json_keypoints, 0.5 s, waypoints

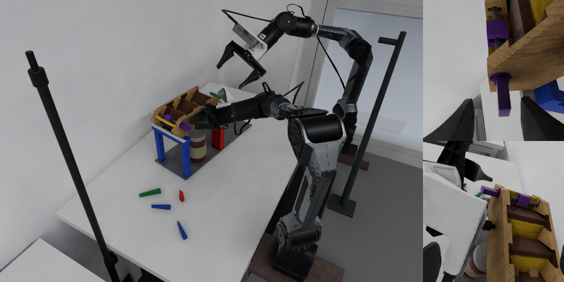R 336 21 353, 40 73 -56, 89 -16 43, 88. L 381 162 243, 86 34 -39, -12 -60 -79, 33. Camera -27 787 775, 38 -68 -63, -87 -49 0
{"right": {"points": [288.1, -66.2, 420.6, 287.8, 29.3, 330.2, 383.7, 12.3, 376.2]}, "left": {"points": [278.5, 121.0, 289.6, 377.9, 146.1, 221.9, 384.4, 177.6, 263.6]}}

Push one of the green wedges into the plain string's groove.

{"right": {"points": [287.9, -66.3, 420.7, 287.7, 29.3, 330.2, 383.8, 12.3, 376.4]}, "left": {"points": [277.5, 122.4, 295.8, 378.5, 148.4, 230.9, 384.0, 179.3, 273.0]}}
